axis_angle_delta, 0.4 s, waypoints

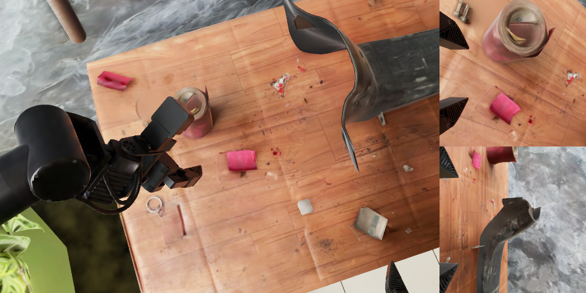R 271 -332 158, 93 27 -26, 28 -96 1, 103. L 448 62 68, 31 -35 -88, -72 -69 2, 66. Camera 208 -6 944, 29 0 -96, -1 -100 0

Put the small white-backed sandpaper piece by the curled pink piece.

left position: -4.7 -10.0 0.0; rotation: -0.20 -0.14 -0.97 11.8; gripper: 6.0
